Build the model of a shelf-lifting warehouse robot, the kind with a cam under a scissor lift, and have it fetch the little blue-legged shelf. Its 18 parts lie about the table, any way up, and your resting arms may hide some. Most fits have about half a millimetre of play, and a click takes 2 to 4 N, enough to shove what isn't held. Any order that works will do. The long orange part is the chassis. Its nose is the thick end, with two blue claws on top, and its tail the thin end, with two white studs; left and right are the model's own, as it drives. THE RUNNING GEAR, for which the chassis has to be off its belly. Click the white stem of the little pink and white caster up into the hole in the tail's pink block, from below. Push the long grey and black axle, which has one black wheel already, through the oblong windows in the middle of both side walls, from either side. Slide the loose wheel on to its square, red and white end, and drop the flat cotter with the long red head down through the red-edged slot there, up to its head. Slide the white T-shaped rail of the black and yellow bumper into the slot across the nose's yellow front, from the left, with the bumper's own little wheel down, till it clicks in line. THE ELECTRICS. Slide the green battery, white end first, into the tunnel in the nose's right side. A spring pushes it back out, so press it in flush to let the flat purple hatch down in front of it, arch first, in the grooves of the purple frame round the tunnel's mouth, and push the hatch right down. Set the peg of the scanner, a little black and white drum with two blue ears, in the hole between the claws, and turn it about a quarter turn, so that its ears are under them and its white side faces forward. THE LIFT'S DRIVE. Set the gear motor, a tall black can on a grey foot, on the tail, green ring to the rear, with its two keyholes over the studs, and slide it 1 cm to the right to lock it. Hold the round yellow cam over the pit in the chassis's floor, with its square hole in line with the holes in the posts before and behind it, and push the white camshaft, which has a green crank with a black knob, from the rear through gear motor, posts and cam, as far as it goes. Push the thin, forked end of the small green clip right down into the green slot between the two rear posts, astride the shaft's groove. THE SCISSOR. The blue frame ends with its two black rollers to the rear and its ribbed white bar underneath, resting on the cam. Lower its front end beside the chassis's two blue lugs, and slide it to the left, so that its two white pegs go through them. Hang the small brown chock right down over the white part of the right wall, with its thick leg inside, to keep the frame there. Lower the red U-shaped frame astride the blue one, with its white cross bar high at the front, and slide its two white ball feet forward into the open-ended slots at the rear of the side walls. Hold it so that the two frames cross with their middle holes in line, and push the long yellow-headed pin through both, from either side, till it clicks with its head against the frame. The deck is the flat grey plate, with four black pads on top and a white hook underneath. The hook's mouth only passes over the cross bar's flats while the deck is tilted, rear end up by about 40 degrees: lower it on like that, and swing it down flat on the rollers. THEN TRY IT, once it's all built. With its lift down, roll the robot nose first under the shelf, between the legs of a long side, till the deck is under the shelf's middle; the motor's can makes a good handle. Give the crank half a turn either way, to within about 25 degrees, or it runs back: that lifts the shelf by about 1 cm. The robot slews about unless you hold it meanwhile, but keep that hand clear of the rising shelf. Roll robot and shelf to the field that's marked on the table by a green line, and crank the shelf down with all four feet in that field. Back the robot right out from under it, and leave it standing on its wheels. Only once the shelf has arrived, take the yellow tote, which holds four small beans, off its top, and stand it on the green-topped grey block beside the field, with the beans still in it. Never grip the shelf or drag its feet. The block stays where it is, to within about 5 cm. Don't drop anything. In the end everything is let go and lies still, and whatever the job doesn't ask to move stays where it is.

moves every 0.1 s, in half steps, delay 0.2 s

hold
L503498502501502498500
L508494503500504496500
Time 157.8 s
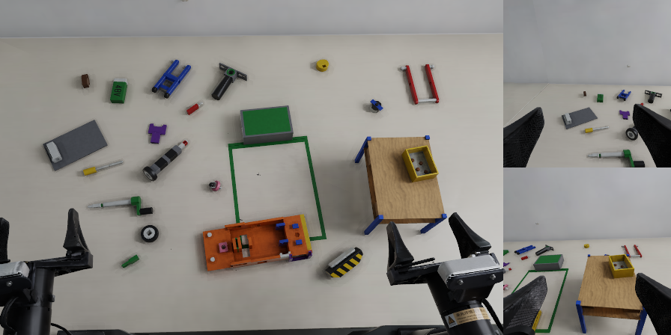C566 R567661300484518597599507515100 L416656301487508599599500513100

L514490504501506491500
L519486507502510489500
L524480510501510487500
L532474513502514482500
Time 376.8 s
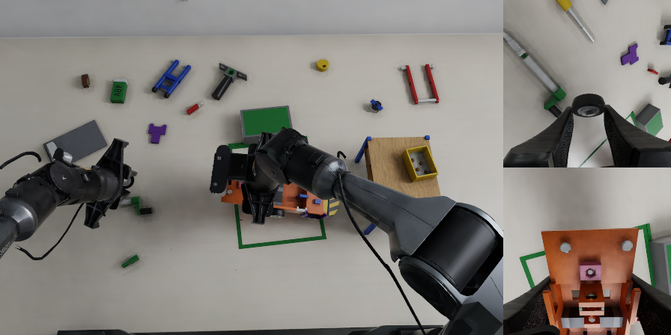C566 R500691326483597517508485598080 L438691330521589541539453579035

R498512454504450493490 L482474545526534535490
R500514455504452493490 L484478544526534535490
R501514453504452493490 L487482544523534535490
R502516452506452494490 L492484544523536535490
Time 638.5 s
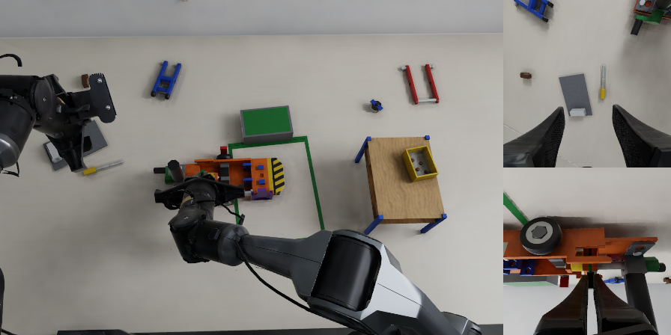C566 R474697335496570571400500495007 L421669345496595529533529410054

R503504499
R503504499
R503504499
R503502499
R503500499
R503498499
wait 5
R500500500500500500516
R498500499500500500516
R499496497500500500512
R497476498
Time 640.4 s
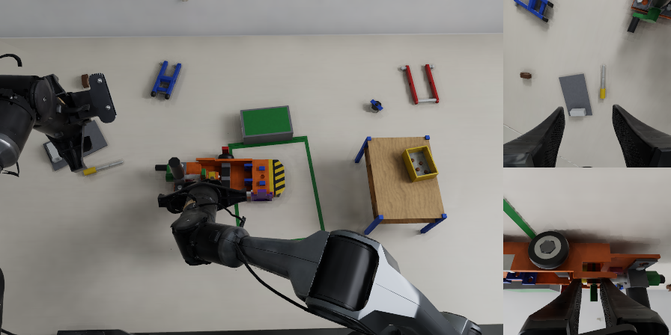C566 R476700332498572569400502495021 L421669345496595529533529410054

R492458497507498504500
R495464504507500504500
R492462505507500504500
R491462506507500504500
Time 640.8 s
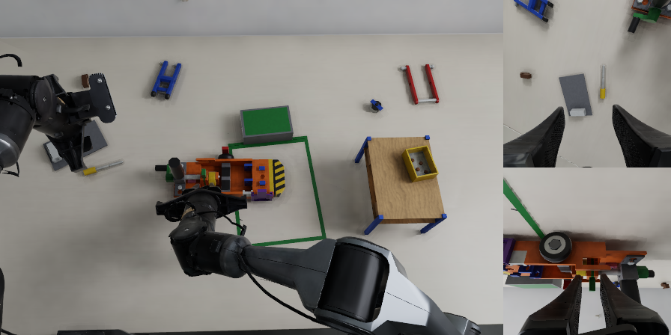C566 R476697328497572569400502494021 L421669345496595529533529410054

R493466507507500504500
R491474506505500503500
R492484505
R494492501
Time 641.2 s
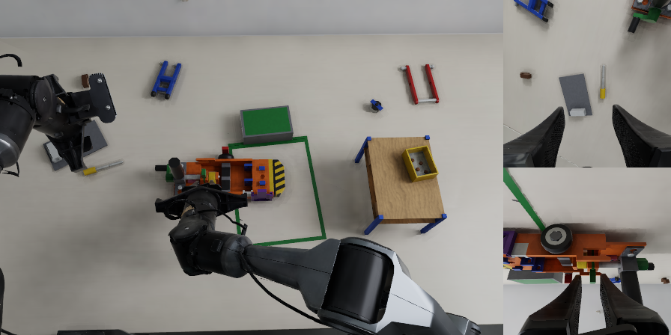C566 R476694329497571570400501495021 L421669345496595529533529410054

hold
hold
hold
hold
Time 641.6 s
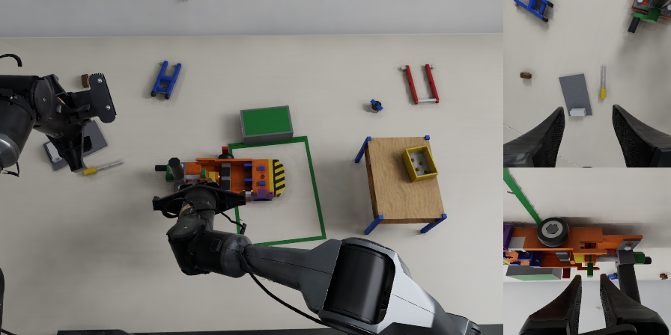C566 R475693329496570571400500495021 L421669345496595529533529410054

L509504520500494496500
L517510541502488489500
L526516565503480483500
L534524578504474479500
L531522564504478482500
L535524564504478482507
L538528571504478479507
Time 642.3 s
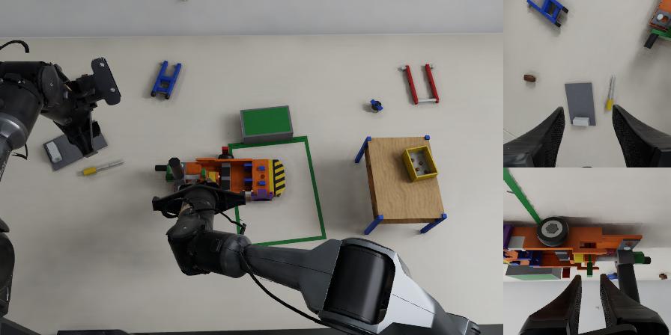C566 R475693329496570571400500495021 L423672353499595530543528414054

L540528572504478479500
L542534573504476479506
L544536574505474477505
L541534567504476479500
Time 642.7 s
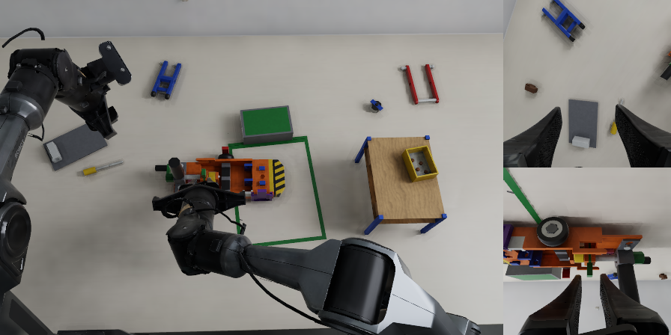C566 R475693329496570571400500495021 L428676363504595532555525420062

L542538568503476476500
L544542570503474476500
L541538563502476478500
L544542562502474478500
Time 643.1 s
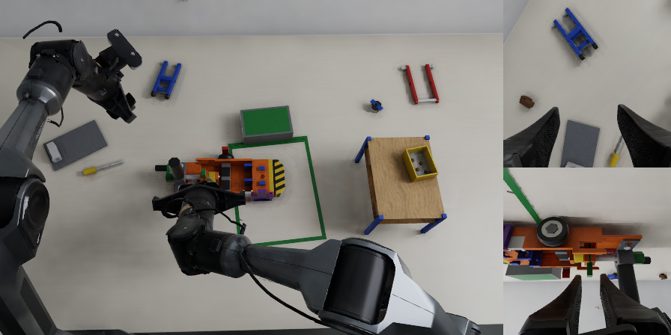C566 R475693329496570571400500495021 L433683373509594534567520428065

L544546562501474475500
L541542556502476478500
L538540549501480479500
L533534542502482482500
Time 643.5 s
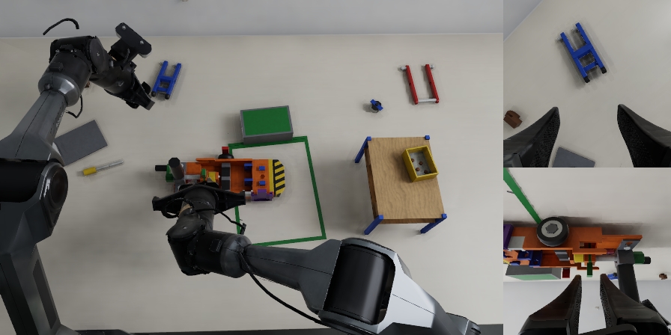C566 R475693329496570571400500495021 L438690383514593535578512438065

L532528536501484484500
L528524531502486485500
L523516524502490489500
L521514520502492489500
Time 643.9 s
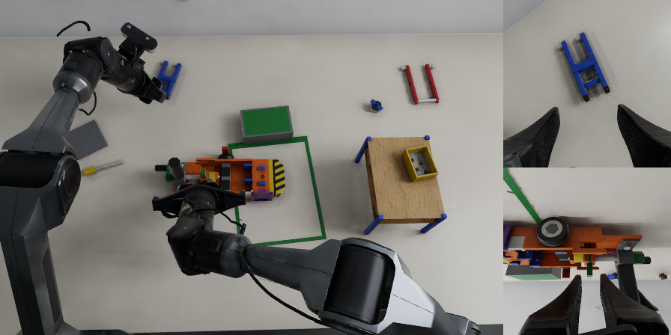C566 R475693329496570571400500495021 L441696388517592536584506445065

L519512519501492491500
L522512518501492491500
L520514517501492491500
L520514517501492491500
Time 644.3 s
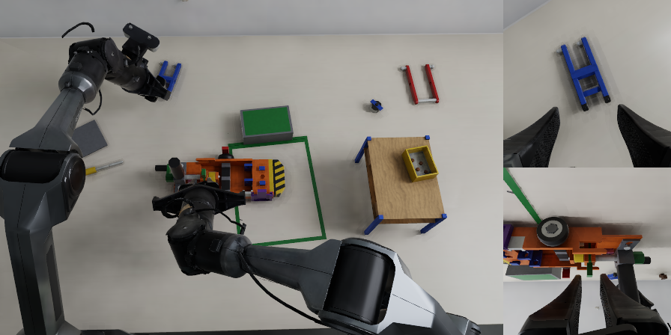C566 R475693329496570571400500495021 L443698390519591537586503449065

L520512517503492492500
L518508513503494492500
L515502509501496494500
L514500508
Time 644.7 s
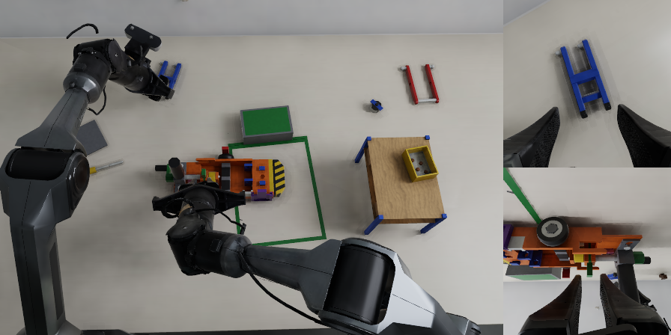C566 R475693329496570571400500495021 L444700392520591537588501452065

L512500507
L511502505
L511504505
L510502504
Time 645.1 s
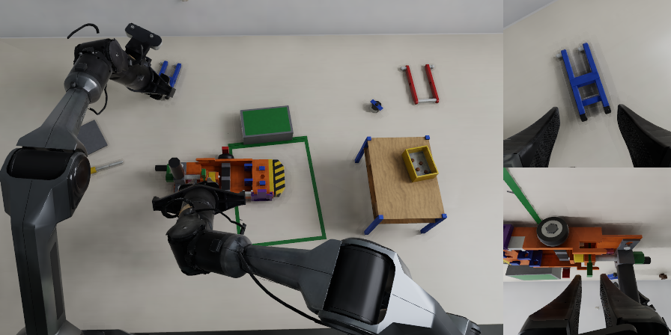C566 R475693329496570571400500495021 L444700393520590538588501452065

L506500501
hold
hold
hold
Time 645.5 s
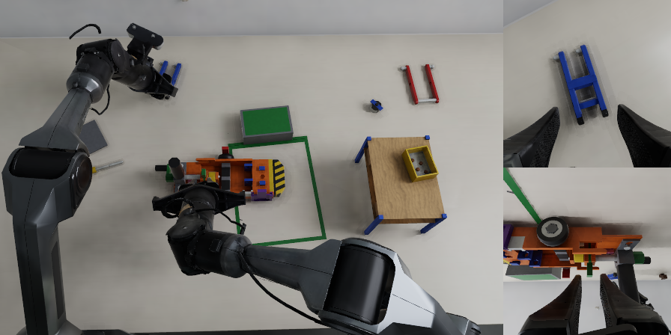C566 R475693329496570571400500495021 L445701393521590538588499453065

hold
L501500503500494500500
L500498504500488500500
L501498506502480501500
L499500509501476503500
L499502509502472504500
